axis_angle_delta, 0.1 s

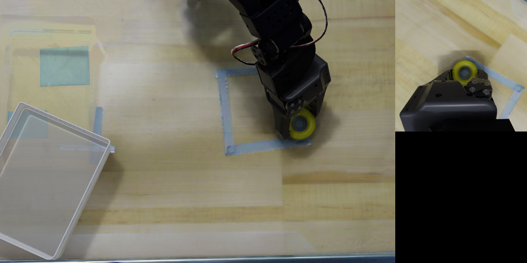R 200 161 12, 35 29 -89, 62 -79 -1, 38. Camera 369 42 810, -19 -1 -98, -3 100 -1

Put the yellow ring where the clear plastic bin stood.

position: -0.1 0.1 -0.2; rotation: 0.43 -0.49 0.76 0.4; gripper: 2.0
